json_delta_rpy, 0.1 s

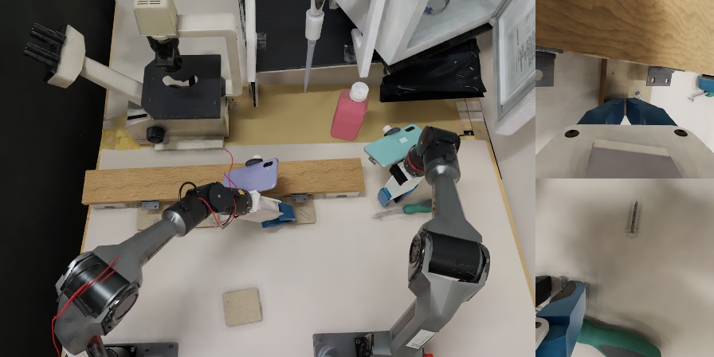R 358 -378 10, 4 2 -100, 45 -89 0, 17. L 320 -117 25, 18 -63 -75, 12 -74 66, 2. Camera 31 -43 973, 38 -2 -92, -4 -100 1

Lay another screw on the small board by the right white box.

{"right": {"position": {"x": 0.4, "y": 0.0, "z": 0.1}, "rotation": {"roll": 0.1, "pitch": 0.1, "yaw": -0.2}, "grip": 0.10}}
